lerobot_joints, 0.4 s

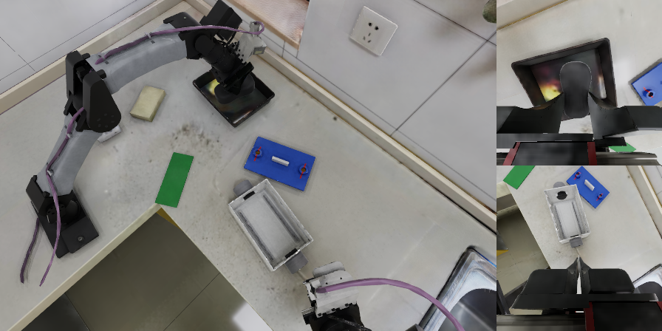R joints 1 93 80 -50 -44 -62, 371 -210 183, 33 70 -64, 94 -33 12, 2. L joints 4 144 137 -52 9 13, 580 334 76, 52 -12 -85, -20 -98 2, 47. Camera 284 -114 725, 24 30 -92, 79 -61 0
{"right_j1.pos": 0.5, "right_j2.pos": 92.8, "right_j3.pos": 80.4, "right_j4.pos": -49.7, "right_j5.pos": -43.8, "right_j6.pos": -61.5, "right_grip.pos": 2, "left_j1.pos": 4.5, "left_j2.pos": 144.3, "left_j3.pos": 137.3, "left_j4.pos": -52.2, "left_j5.pos": 9.1, "left_j6.pos": 13.1, "left_grip.pos": 54}

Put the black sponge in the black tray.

{"right_j1.pos": 0.5, "right_j2.pos": 92.8, "right_j3.pos": 80.4, "right_j4.pos": -49.7, "right_j5.pos": -43.8, "right_j6.pos": -61.5, "right_grip.pos": 0, "left_j1.pos": 4.8, "left_j2.pos": 146.9, "left_j3.pos": 137.5, "left_j4.pos": -50.7, "left_j5.pos": 7.9, "left_j6.pos": 13.0, "left_grip.pos": 46}
